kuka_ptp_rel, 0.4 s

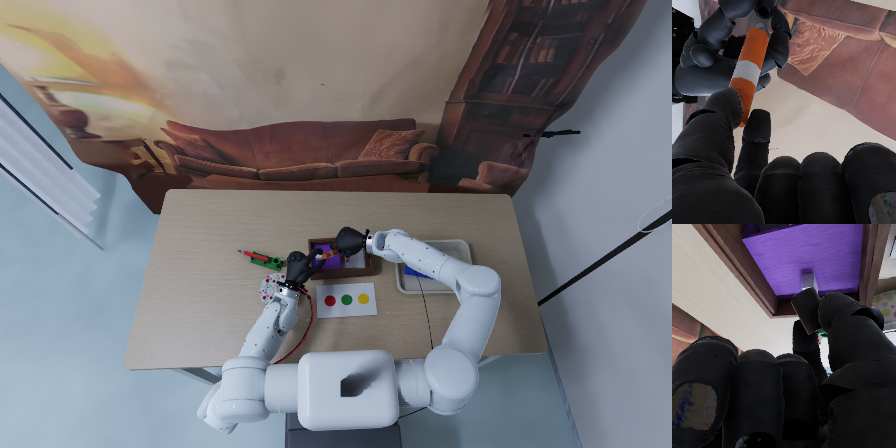R joints -15 -54 -15 -77 -28 -20 -11, 501 -11 144, -31 46 -83, -74 -67 -9, 14, tips 13 -135 186, 8 -160 187, -5 -135 119, 4 -134 105, 26 -135 103. L joints 96 -64 -65 -100 48 -7 30, 451 49 228, 26 -96 -7, 87 20 46, 11, tips 22 138 188, 23 161 181, -2 143 106, 14 142 90, 39 133 86. Camera -103 27 1410, 50 -2 -87, -4 -100 0

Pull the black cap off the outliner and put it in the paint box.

R: PTP_REL {A1 -0.23, A2 -0.26, A3 -0.11, A4 0.78, A5 -0.18, A6 -0.14, A7 -0.34}
R: GRIP(0.0)
L: GRIP(1.9)
